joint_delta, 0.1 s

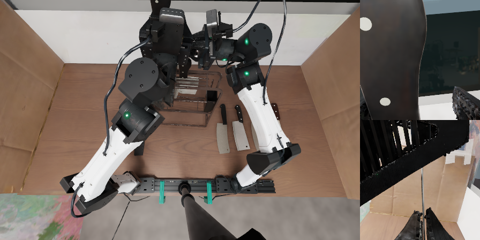R joints 20 101 114 15 -71 15, 342 38 569, -3 99 14, 98 0 18, 2. L joints -45 83 111 -8 -37 17, 342 61 639, 96 -8 28, -5 -99 -10, 64. Camera -8 39 895, 38 -1 -93, 0 -100 1

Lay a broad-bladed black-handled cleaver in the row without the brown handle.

R492497493505533524498 L476464484511488510499
